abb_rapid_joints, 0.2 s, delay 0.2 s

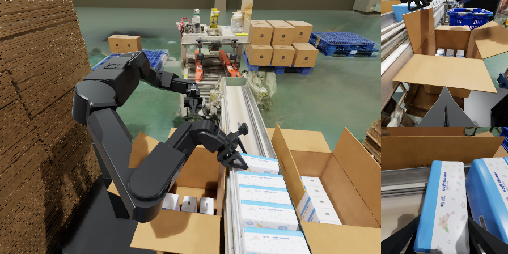R joints -67 46 79 -119 -52 -76 56, 509 -235 429, 81 -11 -57, -10 -99 4, 57. L joints 9 -56 -20 107 59 -58 -19, 296 171 360, 13 -96 -26, -99 -13 0, 0. Camera 386 -788 933, -9 82 -56, 99 11 0
T_ROB_R: MoveAbsJ [-66.9,45.9,78.9,-118.8,-51.8,-76.1,56.4], vmax, fine, tool0;
T_ROB_R: g_MoveTo 57.0;
T_ROB_L: MoveAbsJ [9.0,-55.8,-19.9,106.9,58.6,-57.6,-18.7], vmax, fine, tool0;
T_ROB_L: g_MoveTo 0.0;

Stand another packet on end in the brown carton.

T_ROB_R: MoveAbsJ [-77.8,46.3,79.7,-118.4,-50.0,-75.3,68.8], vmax, fine, tool0;
T_ROB_R: g_MoveTo 16.2;
